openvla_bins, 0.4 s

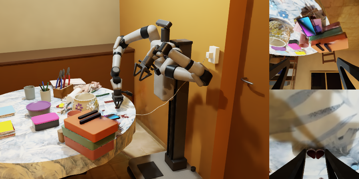R -124 121 2005, -1 94 33, 30 32 -90, 36. L 19 -75 1615, -56 82 9, 36 33 -87, 89. Camera 816, 0 -94 -34

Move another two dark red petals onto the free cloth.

129 121 123 127 128 128 105 128 128 128 128 128 128 253
